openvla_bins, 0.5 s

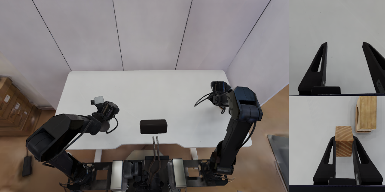R 454 29 994, 43 4 90, 73 57 -38, 24. L -221 80 881, -22 -25 94, 96 -22 16, 53. Camera 919, 0 -56 -83

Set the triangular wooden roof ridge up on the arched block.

152 125 126 128 128 128 0 128 128 128 128 128 128 139
